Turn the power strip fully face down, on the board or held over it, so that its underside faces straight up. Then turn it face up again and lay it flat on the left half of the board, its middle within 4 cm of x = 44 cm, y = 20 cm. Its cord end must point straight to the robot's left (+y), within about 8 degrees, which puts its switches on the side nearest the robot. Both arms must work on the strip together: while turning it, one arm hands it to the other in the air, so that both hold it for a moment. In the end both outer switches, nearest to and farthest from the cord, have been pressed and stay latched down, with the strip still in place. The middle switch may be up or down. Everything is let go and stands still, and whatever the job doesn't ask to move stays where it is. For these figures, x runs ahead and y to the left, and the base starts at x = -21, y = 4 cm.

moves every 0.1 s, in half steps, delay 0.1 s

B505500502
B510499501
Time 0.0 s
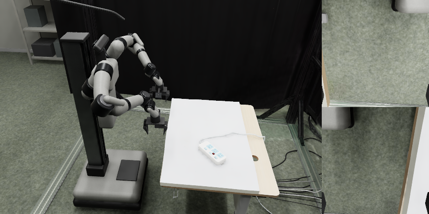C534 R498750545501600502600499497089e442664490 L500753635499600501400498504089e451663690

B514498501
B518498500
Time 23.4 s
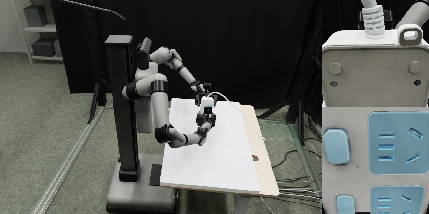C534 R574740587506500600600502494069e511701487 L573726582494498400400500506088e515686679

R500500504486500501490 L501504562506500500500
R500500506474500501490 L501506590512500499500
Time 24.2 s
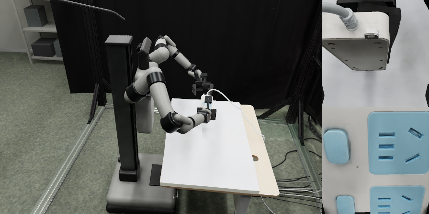C534 R575744594506558581600503491069e522682490 L570728619496536407400500505088e502661684

R499504556442496501490 L454508609552500499500
R501508556442496501490 L452508607552500499500
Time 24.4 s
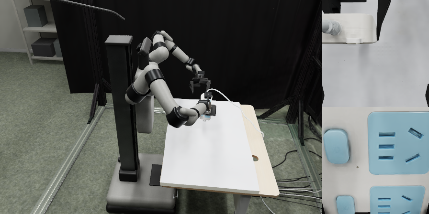C534 R575745599504574567600503492069e529679498 L566729630496553415400501505088e496653683

R503518550442498501490 L446510603552500499500
R503524548442498503490 L444510603552500497500
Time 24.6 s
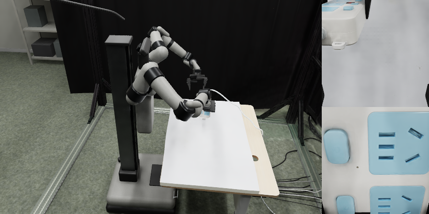C534 R575748603503587549600502491069e537677509 L560730640496567426400500506088e490646682

R498528544442498503490 L441510601550498497500
R496532538442498503490 L441508599550498497500
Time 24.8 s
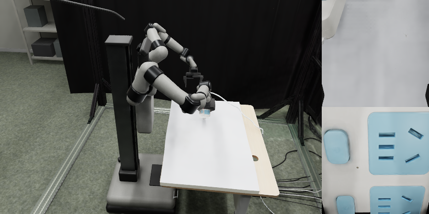C534 R576751606501596529600502490069e543676522 L555731650496579439400500506088e485640679

R496534532454498503490 L446506579544498498500
R496534528464498502490 L455504563538498496500
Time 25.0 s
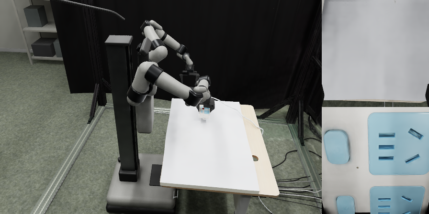C534 R576755609500599512600501491069e546676535 L549732659497588453400500506088e480636676

R497532514478498501490 L472502536526498499500
R496528508490498501490 L487502519516498499500
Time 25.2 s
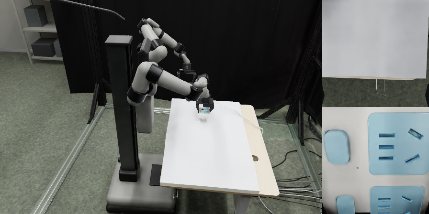C534 R576758611500600504600500491069e546676542 L546732662498592460400500505088e477634675

R500524502 L496500506508500500500
R500528498e499500514
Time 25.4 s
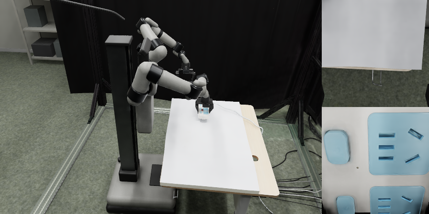C534 R576761611501600501600499492069e546676546 L545733664498593464400500505088e475633674

R498526500e499496512 L498502504
R500516500 L498502504
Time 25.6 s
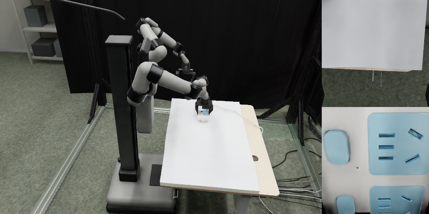C534 R574765610499600500600501492069e546677547 L545733664498593464400500505088e475633674

R502506506 L496502504
R500510502
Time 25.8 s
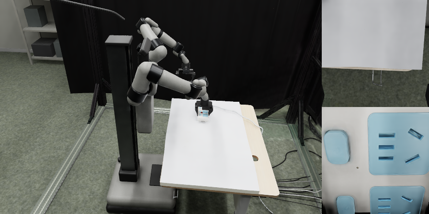C534 R575765611499600501600501492069e546677547 L545733664498594465400500505088e475633674

R500512502
R500510502
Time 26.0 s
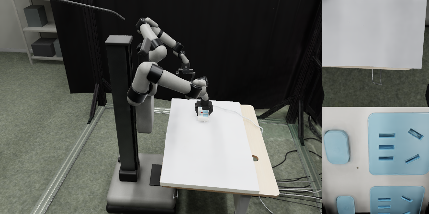C534 R575766611499600501600501492069e546677548 L545733664498594465400500505088e475632674

R500506500
R502504500
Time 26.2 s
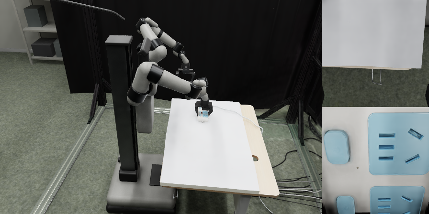C534 R575766611499600501600501492069e546677548 L545733664498594465400500505088e475632674

R502504500
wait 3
R500502500500500500520
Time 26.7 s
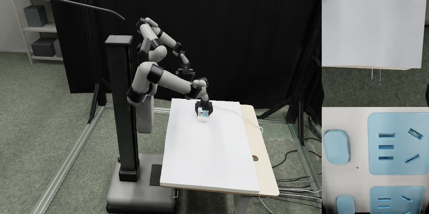C534 R575766611499600501600501492069e546677548 L545733664498594465400500505088e475632674

R500502500500500500520
R500502500500500500516
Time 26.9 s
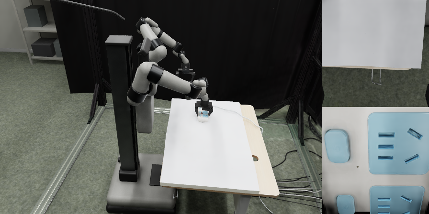C534 R575766612499600501600501492086e546677548 L545733664498594465400500505088e475632674

R500500498
hold
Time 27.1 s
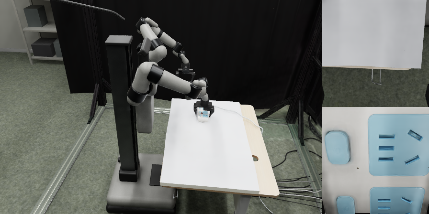C534 R575766612499600501600501492087e546677548 L545733664498594465400500505088e475632674

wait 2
R500478498
R500456500
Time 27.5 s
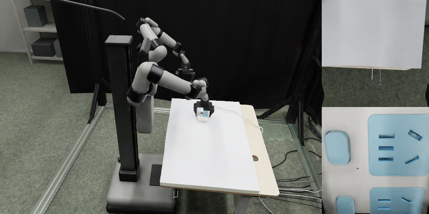C534 R575766612499600501600501492087e546677548 L545733664498594465400500505088e475632674

R500442500
R502440498
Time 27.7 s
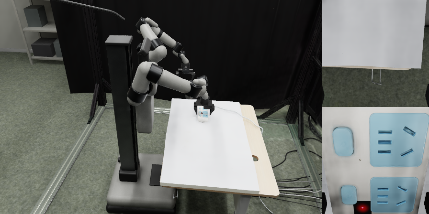C534 R576760612501600502600499493087e546674547 L545733664498594465400500505088e475632674

R491464486498502502495
R485484479498502502495
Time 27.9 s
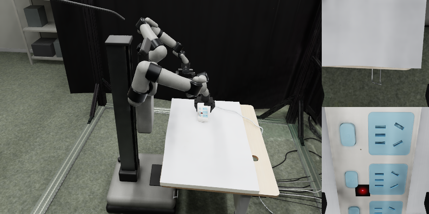C534 R575756612501600502600500492086e546672546 L545733664498594465400500505088e475632674

R476500469498502502470e499484476
R472504463498502502473e496484470
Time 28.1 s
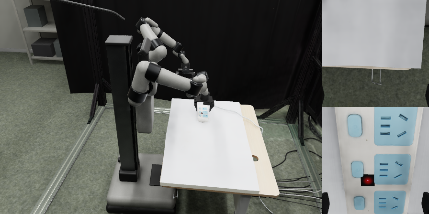C534 R572756609499600501600501491070e546670544 L545733664498594465400500505088e475632674

R483504471500500500460
R489506483500500500471
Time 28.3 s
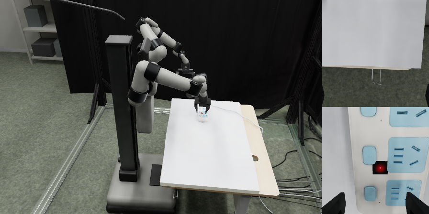C534 R571756606500600500600500492042e546670541 L545733664498594465400500505088e475632674

R494506492500500500460
R492504496500500502475
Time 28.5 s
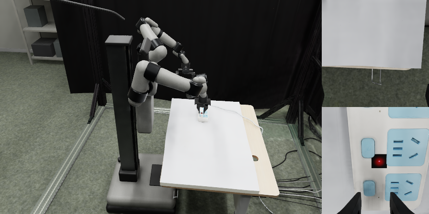C534 R571757605501600500600499492010e546670540 L545733664498594465400500505088e475632674

R492502498500500504491
R494502498
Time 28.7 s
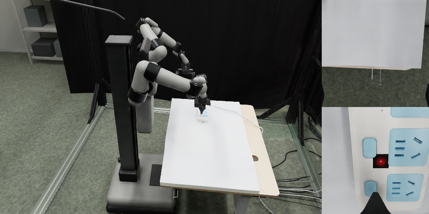C534 R571757605501600500600499492000e546670540 L545733664498594465400500505088e475632674

R496500498
R496500498
R496500500
R496500500
hold
